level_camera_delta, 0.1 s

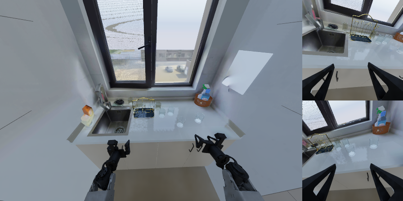R 336 510 311, -8 25 96, 97 23 2, 89. L -198 586 316, 9 25 96, 98 -20 -4, 89. Base. Camera 674, 0 58 82, 100 0 0

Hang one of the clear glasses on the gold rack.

R500500500 L500500500500500500499 B510500500
